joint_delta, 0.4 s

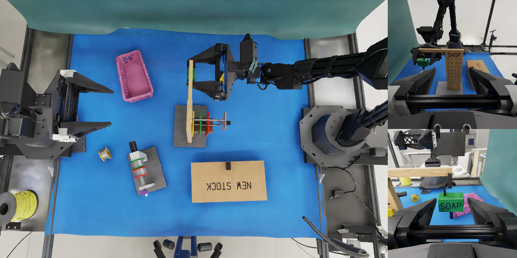R joints -29 12 45 -34 -65 21, 138 -10 189, 0 100 3, 100 0 -1, 60. L joints 1 -55 69 -1 -15 0, 4 179 291, 2 -100 -6, -100 -2 1, 65. Camera -132 -15 771, 19 0 -98, 2 -100 1

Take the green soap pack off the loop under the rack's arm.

R500497500498508503480
